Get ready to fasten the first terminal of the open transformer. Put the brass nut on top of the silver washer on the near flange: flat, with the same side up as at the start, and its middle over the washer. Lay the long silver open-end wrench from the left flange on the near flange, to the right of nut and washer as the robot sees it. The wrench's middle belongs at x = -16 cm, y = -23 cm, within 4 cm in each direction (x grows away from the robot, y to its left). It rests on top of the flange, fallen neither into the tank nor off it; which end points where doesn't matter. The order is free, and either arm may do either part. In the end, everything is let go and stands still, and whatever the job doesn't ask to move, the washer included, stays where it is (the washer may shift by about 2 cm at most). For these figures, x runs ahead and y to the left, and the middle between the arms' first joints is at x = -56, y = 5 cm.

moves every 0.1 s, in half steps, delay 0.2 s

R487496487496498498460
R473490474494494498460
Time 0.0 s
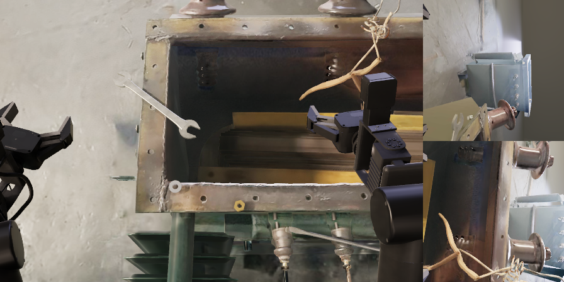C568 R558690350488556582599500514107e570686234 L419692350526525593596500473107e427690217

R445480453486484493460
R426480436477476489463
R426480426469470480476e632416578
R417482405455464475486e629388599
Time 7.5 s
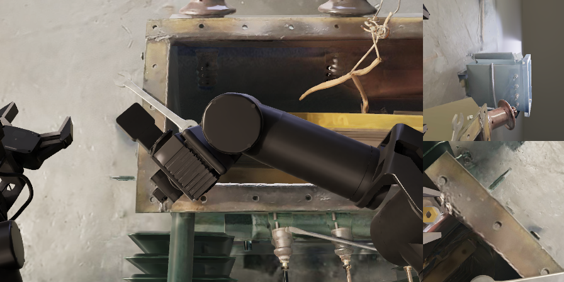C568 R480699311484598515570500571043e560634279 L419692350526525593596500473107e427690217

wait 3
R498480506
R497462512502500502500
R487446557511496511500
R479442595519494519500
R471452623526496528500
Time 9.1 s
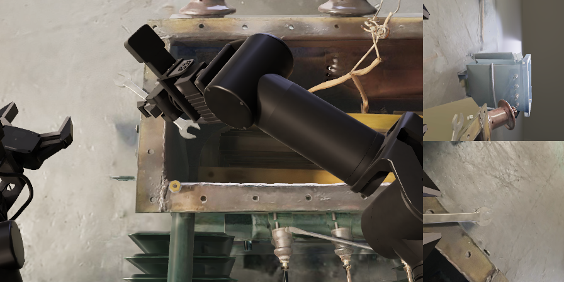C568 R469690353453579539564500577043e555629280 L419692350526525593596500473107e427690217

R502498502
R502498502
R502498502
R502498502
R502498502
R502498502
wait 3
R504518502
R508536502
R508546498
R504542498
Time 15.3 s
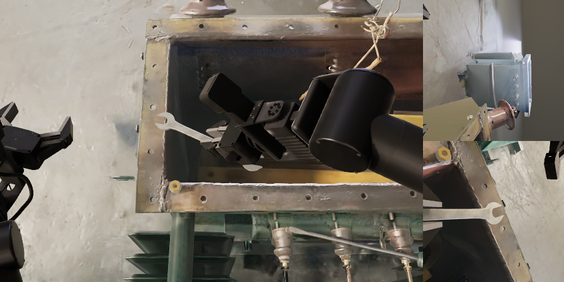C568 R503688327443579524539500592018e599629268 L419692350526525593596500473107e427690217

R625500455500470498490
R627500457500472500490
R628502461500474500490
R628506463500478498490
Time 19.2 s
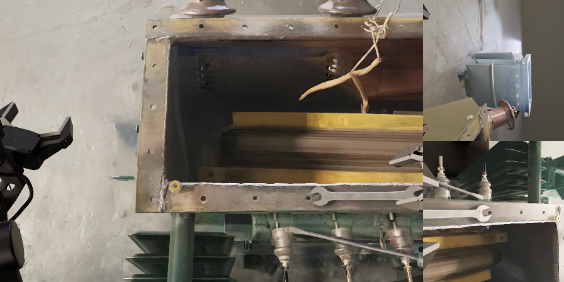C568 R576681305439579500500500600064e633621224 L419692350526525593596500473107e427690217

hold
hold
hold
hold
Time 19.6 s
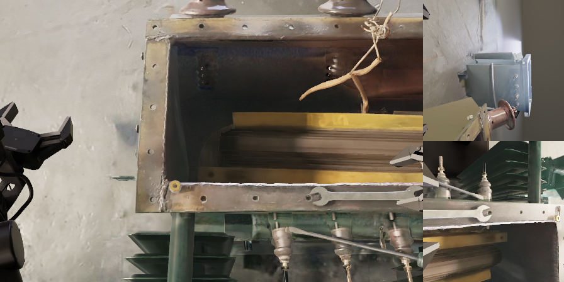C568 R576681305439579500500500600064e633621224 L419692350526525593596500473107e427690217

hold
hold
hold
hold
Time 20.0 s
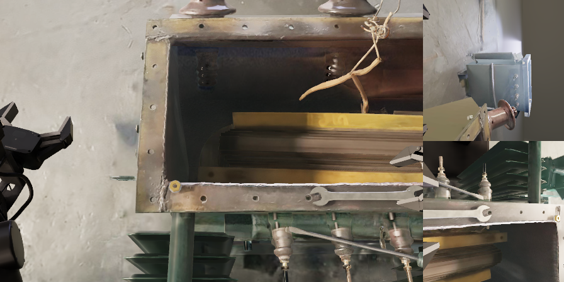C568 R576681305439579500500500600064e633621224 L419692350526525593596500473107e427690217

done
